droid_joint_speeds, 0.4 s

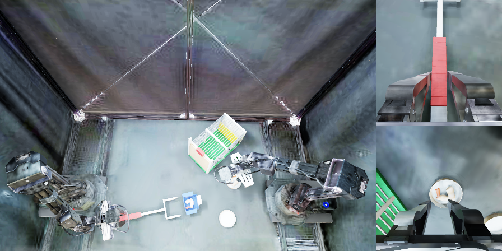R joints -30 -9 49 9 43 -56, 107 -232 62, -4 14 -99, -94 -35 -1, 28. L joints -64 -8 74 78 45 -147, -86 262 36, 17 -69 -70, -97 -23 0, 20. Camera -175 7 1144, 44 -1 -90, 2 -100 2

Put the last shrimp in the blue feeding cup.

[0.00, 0.04, 0.00, 0.01, -0.03, -0.08, 0.53, 0.00, 0.00, 0.00, 0.00, 0.00, 0.00, 1.00]
